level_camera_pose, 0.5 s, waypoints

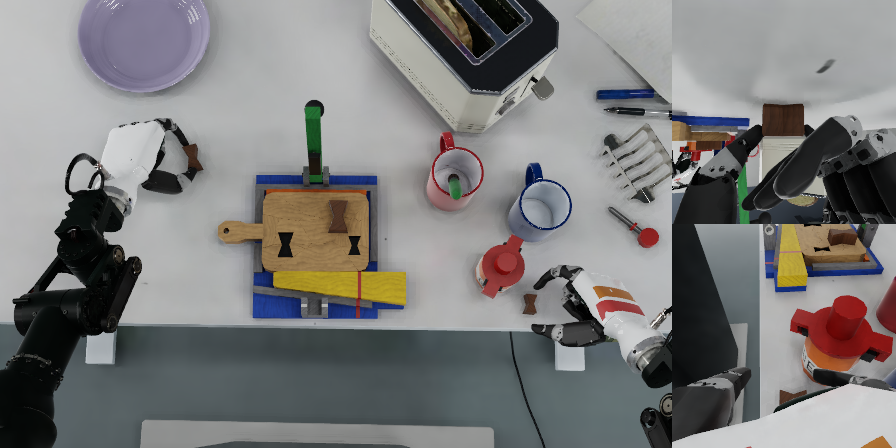R 270 1188 159, -82 56 9, 9 -2 100, 46, tips -51 100 197, -57 164 213, -54 106 159, -75 108 152, -95 111 146. L -214 1235 382, 78 58 22, -27 0 96, 33, tips 34 109 189, 38 175 197, 42 129 142, 58 138 132, 77 145 123. Camera 1260, 0 97 22, 100 0 0
R567797290418556509509498600046t500500500i500500500m500500500r500500500l500500500 L447809345578558522473500596033t500500500i500500500m500500500r500500500l500500500

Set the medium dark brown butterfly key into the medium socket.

R571802292416554508510500600042 L447809345578558522473500596000
